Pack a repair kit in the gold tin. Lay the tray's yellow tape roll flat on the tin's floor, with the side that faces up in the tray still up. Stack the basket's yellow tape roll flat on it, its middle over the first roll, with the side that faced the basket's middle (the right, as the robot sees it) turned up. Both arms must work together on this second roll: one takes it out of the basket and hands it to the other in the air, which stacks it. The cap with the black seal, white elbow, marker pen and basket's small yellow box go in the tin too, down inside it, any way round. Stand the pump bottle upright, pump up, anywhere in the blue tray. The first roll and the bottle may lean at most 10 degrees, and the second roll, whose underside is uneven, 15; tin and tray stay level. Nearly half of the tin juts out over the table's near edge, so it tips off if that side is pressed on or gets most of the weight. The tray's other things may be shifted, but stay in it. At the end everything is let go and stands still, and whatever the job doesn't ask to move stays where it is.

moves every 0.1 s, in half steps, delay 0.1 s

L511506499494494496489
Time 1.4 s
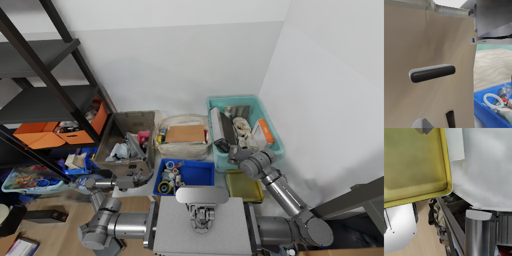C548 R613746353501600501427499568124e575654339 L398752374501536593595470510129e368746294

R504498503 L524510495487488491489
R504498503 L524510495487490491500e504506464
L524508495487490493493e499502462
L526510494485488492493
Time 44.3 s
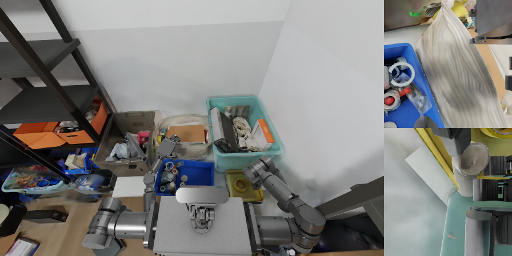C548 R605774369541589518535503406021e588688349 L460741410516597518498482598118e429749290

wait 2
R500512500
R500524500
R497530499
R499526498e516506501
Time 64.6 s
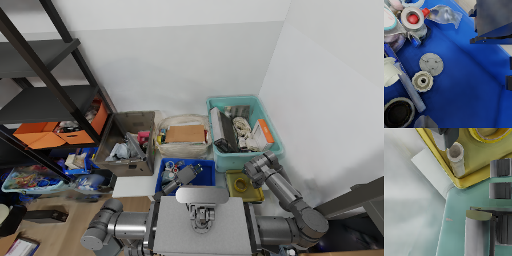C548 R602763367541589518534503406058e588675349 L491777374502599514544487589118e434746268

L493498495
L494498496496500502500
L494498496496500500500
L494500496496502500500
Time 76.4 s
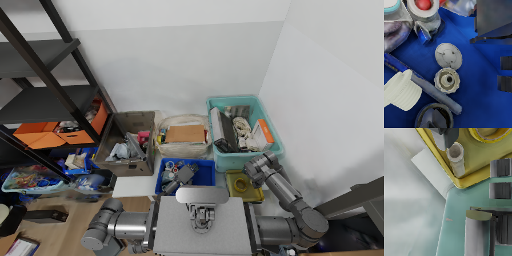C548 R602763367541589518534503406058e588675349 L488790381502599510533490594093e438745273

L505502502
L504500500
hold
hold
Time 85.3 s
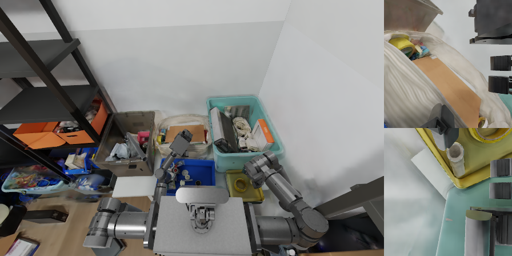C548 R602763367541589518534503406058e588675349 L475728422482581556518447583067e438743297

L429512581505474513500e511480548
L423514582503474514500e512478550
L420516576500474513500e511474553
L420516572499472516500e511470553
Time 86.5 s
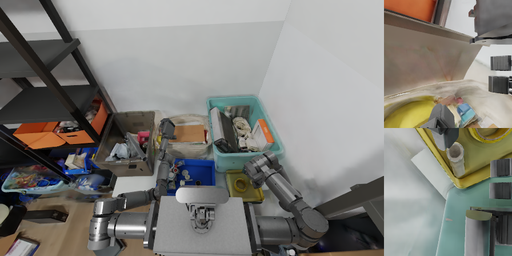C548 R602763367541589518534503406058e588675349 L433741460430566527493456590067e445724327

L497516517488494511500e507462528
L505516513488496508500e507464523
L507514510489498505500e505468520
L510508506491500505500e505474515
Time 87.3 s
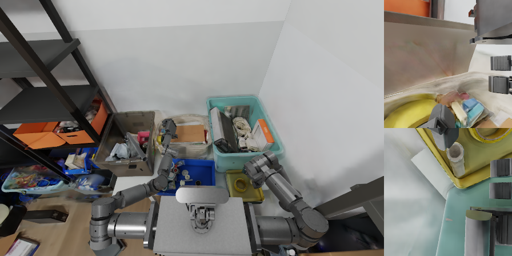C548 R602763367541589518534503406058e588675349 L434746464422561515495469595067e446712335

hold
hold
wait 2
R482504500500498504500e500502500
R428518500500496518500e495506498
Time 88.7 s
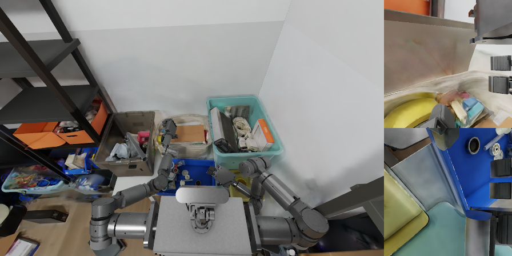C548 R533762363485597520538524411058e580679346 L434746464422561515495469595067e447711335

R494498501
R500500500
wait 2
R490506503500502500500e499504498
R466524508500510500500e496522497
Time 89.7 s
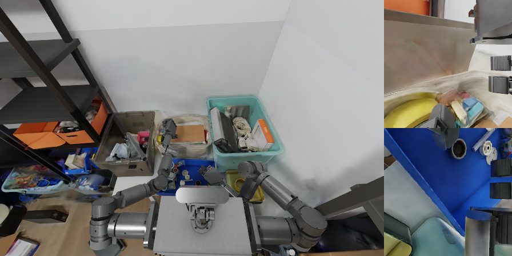C548 R519769367486597521526524406058e578688344 L434746464422561515495469595067e447711335

R443564511475532495500e489558479
R460554505478526496500e490546480
R478536500485516497500e494530488
R492514497493506499500e500510496
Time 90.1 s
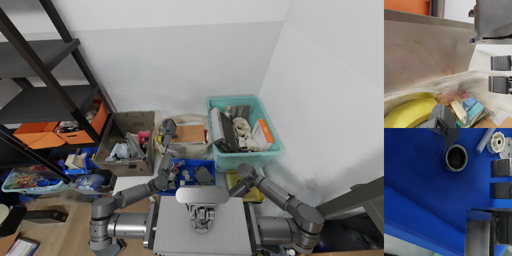C548 R506783370494600507502507400058e576700340 L434746464422561515495469595067e447711335

hold
hold
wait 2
R498512501499506498500
R497524504497512495500
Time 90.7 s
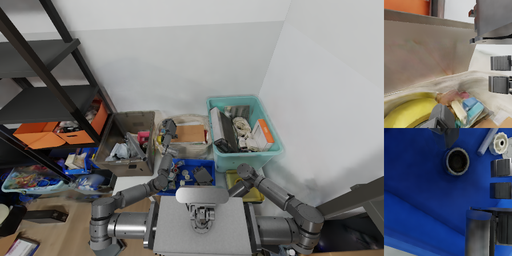C548 R505784370494600505501506400058e575702339 L434746464422561515495469595067e447711335

R496526502496512496500
R496526502496510497500e501534484
R496528502498510496500e503540483
R499524503499508498500
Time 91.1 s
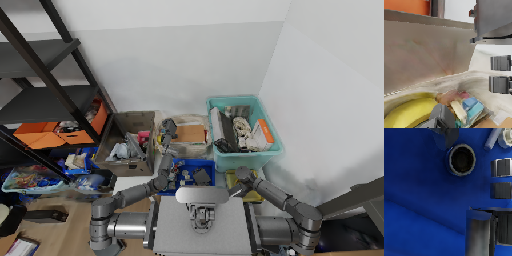C548 R504790370498600503492503400058e573708336 L434746464422561515495469595067e447711335

R500522500
R499524498
R499516498500500500481
R500504500500500500481
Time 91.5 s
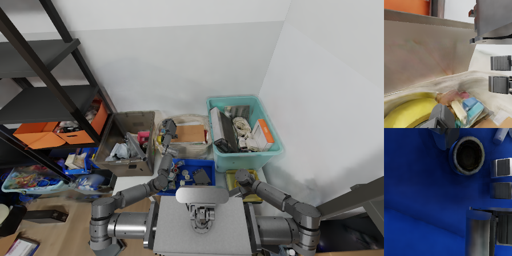C548 R505794371499600503489503401047e573713333 L434746464422561515495469595067e447711335

R500500500500500500510
hold
hold
hold
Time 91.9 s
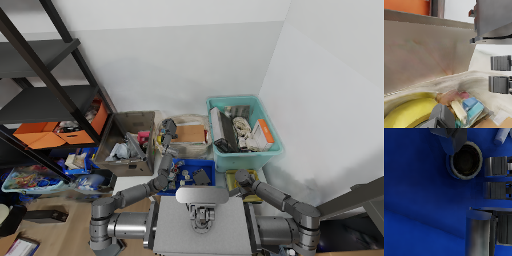C548 R504795371498600503489503401036e573713333 L434746464422561515495469595067e447711335

R500500500500500500484
R500500500500500500484
hold
hold
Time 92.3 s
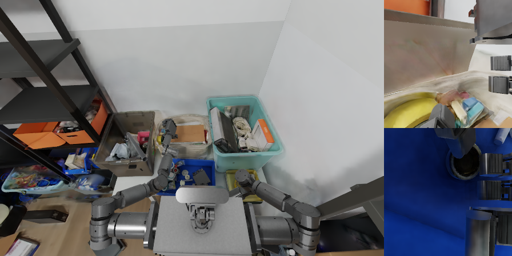C548 R504795371499600503489503401019e573713333 L434746464422561515495469595067e447711335

hold
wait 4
R503482501
R504466500
R514446502e526472525
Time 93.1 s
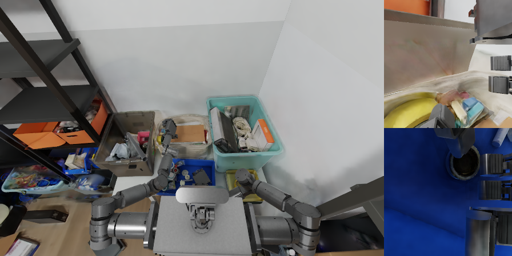C548 R504792370499600503490503401020e574711334 L434746464422561515495469595067e447711335

R521436503e536462531
R530428505
R533426503
R530440505
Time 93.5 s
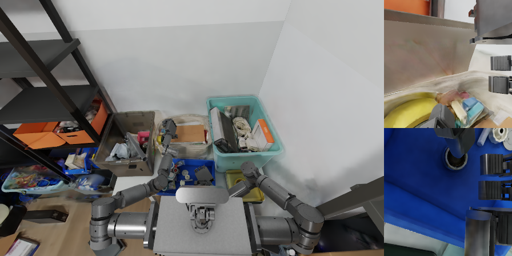C548 R509779370499600503490503401020e579703340 L434746464422561515495469595067e447711335

R522454504
R513476503
R504492503
R502500499
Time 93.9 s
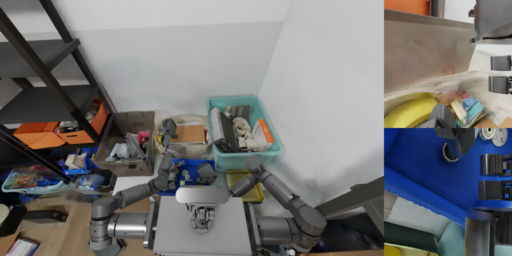C548 R513771371498600503490503401020e582695343 L434746464422561515495469595067e447711335

hold
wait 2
R495512498498500501514
R490522498498500501514
R487526497498500501507
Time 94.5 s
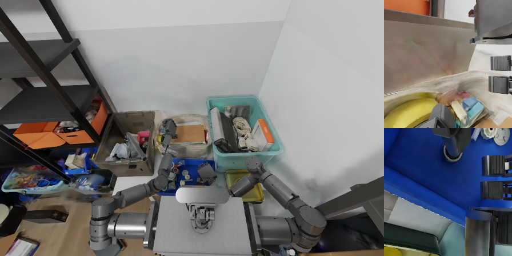C548 R513772371499600503489503401027e582696343 L434746464422561515495469595067e447711335

R487526497
R489522496
R489522496500498500519
R489524496498498501519
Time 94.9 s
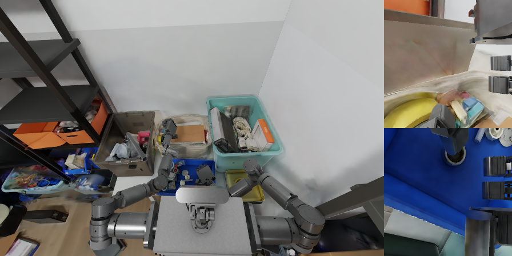C548 R510777371498600502489502401038e580701341 L434746464422561515495469595067e447711335

R489524496498498501509
R489522496
R490520498
R492518497
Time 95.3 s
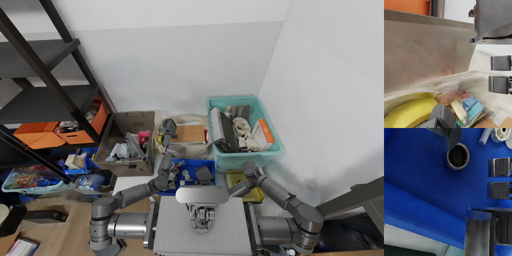C548 R508782370498600501490501400050e579704339 L434746464422561515495469595067e447711335

R492516497499500503500
R492514497
R495512498
R497506499
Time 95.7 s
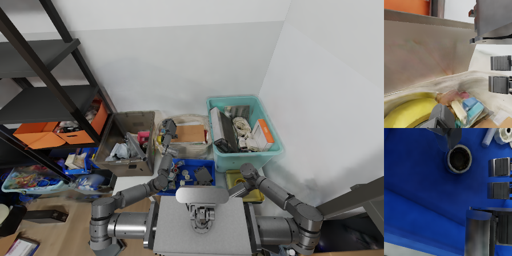C548 R507785370497600501490501400050e578707338 L434746464422561515495469595067e447711335

R497508499500498500506
R497510499500498500506e509514495
R499510498e509516495
R500510500
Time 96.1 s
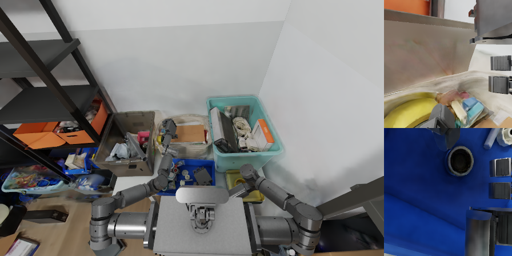C548 R506787370497600501491501400055e578709337 L434746464422561515495469595067e447711335

R497508499
R497506499
R499506498
R500506500
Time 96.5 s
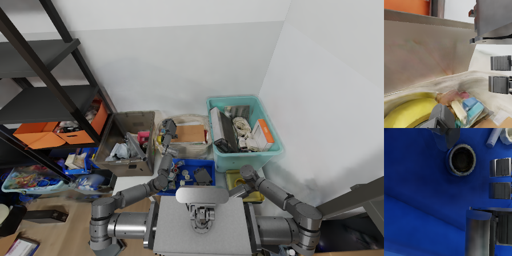C548 R506789370497600501491501400055e579711337 L434746464422561515495469595067e447711335

R497506499
R497506499
R499504498
R500504500
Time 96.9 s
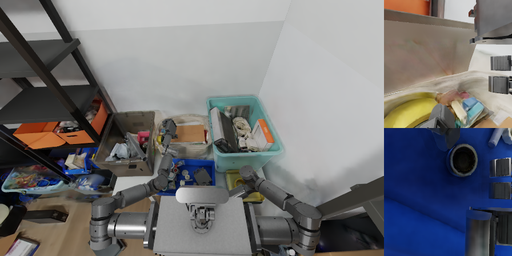C548 R506790370497600501491501400055e578712336 L434746464422561515495469595067e447711335

R500506500
R499504498
R497504499
R498504501e510512497
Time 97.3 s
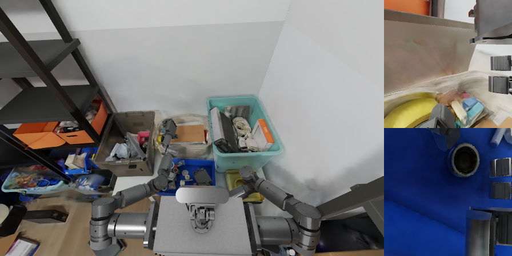C548 R506791370497600501491501400055e578712336 L434746464422561515495469595067e447711335

R500504500e510512497
R500506500
R499504498
hold
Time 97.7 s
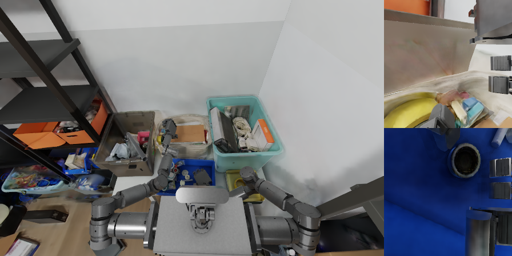C548 R505792370497600501491501400055e579714335 L434746464422561515495469595067e447711335

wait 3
R500502500
R500504500
R500506500
R500506500
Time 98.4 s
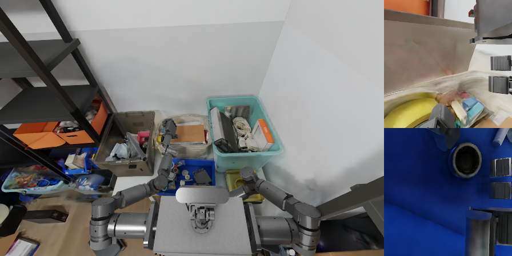C548 R505792370497600501491501400055e579714335 L434746464422561515495469595067e447711335

R500504500
R498504501
R498504501
R500504500
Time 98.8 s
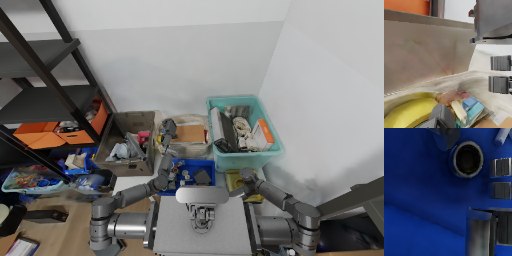C548 R505793370497600501491501400055e579715334 L434746464422561515495469595067e447711335

R500506500
R500506500
R499506498
R500504500
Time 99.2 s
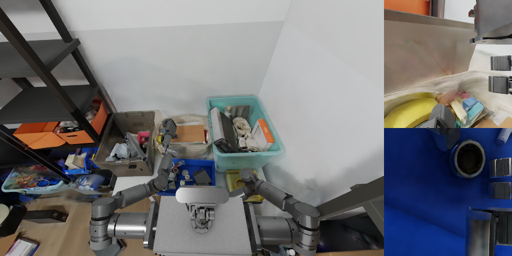C548 R505795370497600501491501400055e579716334 L434746464422561515495469595067e447711335

R500504500
R500504500
R500504500
R500506500
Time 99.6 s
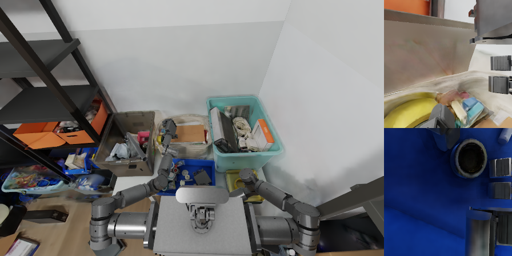C548 R505795370497600501491501400055e579717333 L434746464422561515495469595067e447711335

R500506500e510510497
R500504500e510510497
R500506500
R500506500
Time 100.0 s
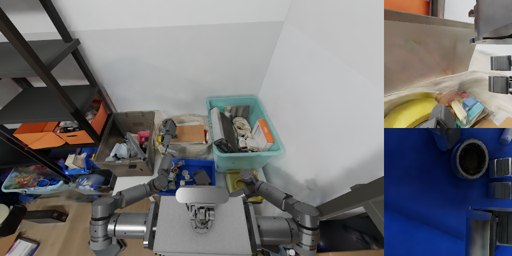C548 R505796370497600501491501400055e580718333 L434746464422561515495469595067e447711335

R500504500
R500500500
hold
hold
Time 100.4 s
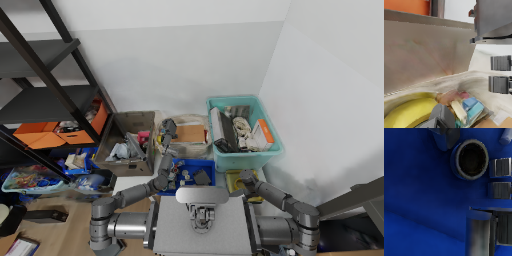C548 R505796370496600502491501400055e579718332 L434746464422561515495469595067e447711335

hold
R500502500500500500492
R500500500500500500492
hold
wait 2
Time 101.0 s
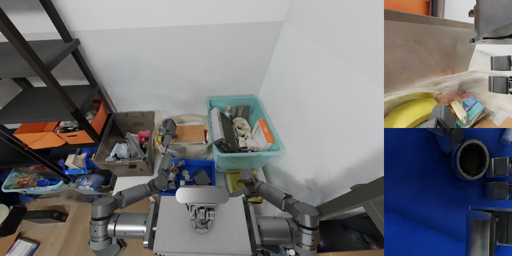C548 R505797370497600501491501400045e579718332 L434746464422561515495469595067e447711335

hold
hold
R500504500500500500493
R500506500500500500493
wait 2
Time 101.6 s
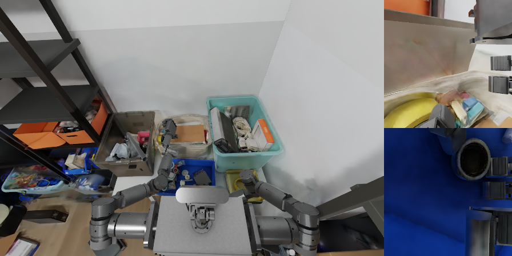C548 R505797370496600501491500400038e579719332 L434746464422561515495469595067e447711335

hold
hold
R500500500500500500493
R500500500500500500493
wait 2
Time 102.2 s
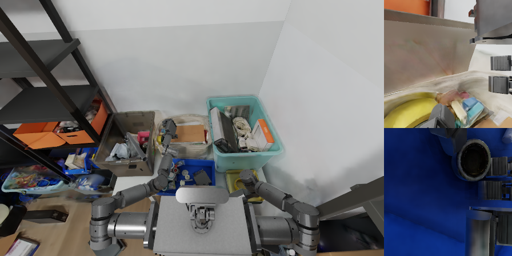C548 R505797370496600501491501400033e579719332 L434746464422561515495469595067e447711335

hold
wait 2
R500502500500500500492
R500502500500500500492
hold
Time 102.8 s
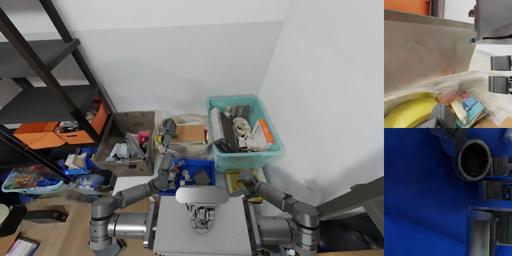C548 R505797370496600501491501400032e579719332 L434746464422561515495469595067e447711335

hold
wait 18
R503482501
R504464500
R513444503
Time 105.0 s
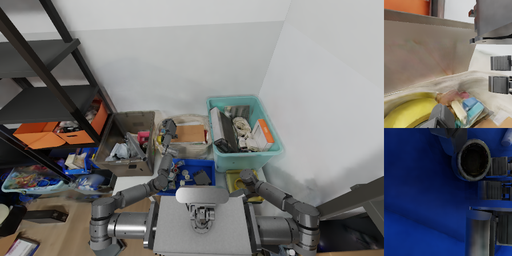C548 R505795369497600501492501400032e580717333 L434746464422561515495469595067e447711335

R521432503
R530424503
R535422502
R529436503
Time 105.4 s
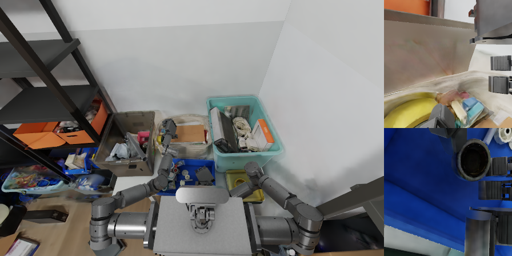C548 R509783369497600501492501400032e584709339 L434746464422561515495469595067e447711335

R522452504
R513476503
R504492503
hold
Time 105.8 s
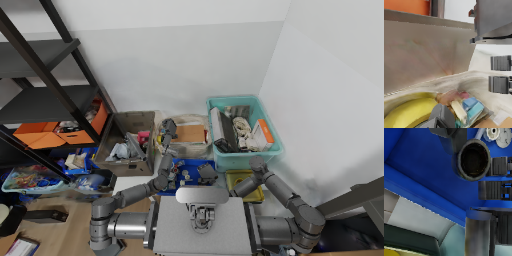C548 R514773370496600501492501400032e588701343 L434746464422561515495469595067e447711335

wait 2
R504500498e501496502
R507498496495500498500e500484504
R515496490491500496500e500466509
R524492486488500495500e499450512
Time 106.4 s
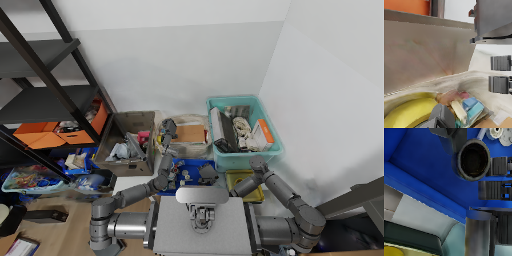C548 R515773369498600499492498400032e588698344 L434746464422561515495469595067e447711335

R536490482485502492500e499436512
R547488478483502488500e498426510
R562486476483504484500e499418507
R576484473484508481500e498414501
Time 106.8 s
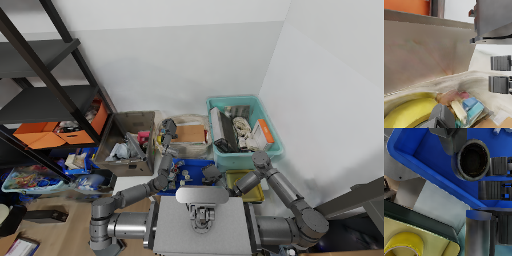C548 R524771365504599487489487401032e588684346 L434746464422561515495469595067e447711335

R587482472484512481500e497410495
R598478473485514479500e497410490
R601474474486514478500e499414485
R599474474490516480500e497422481
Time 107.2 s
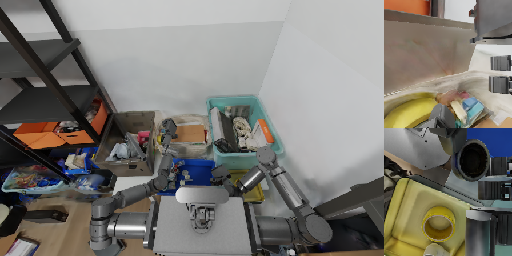C548 R540767359515596475480479404032e588668345 L434746464422561515495469595067e447711335

R592474478493518481500e496434479
R579474483495516482500e497448481
R560478485498512487500e499460485
R536486491499506494500e499476489
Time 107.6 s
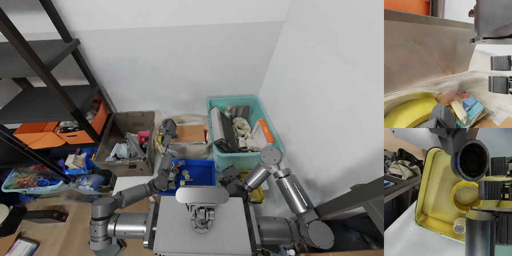C548 R560762354525591467465476409032e588654341 L434746464422561515495469595067e447711335

R514496497e500490496
hold
hold
hold
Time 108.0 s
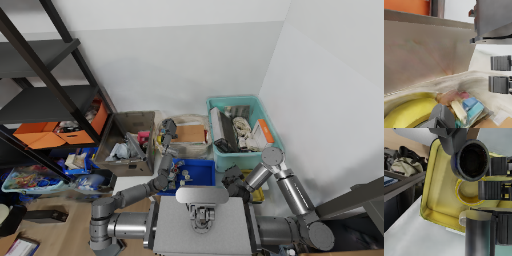C548 R564761354527590466463477410032e587652340 L434746464422561515495469595067e447711335

hold
R505504502500506500500e496506502
R521520505499522498500e491524509
R542540508503540496500e483548515
R558554504505554493500e476570519
R572560495508564489500e472582516
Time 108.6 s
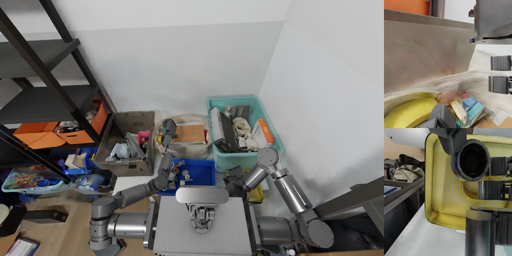C548 R570766355520590462444479420032e585658342 L434746464422561515495469595067e447711335

R577560483512568487500e470590511
R575554471516564483500e469594505
R569544463519558479500e470594497
R557532458519550479500e470584490
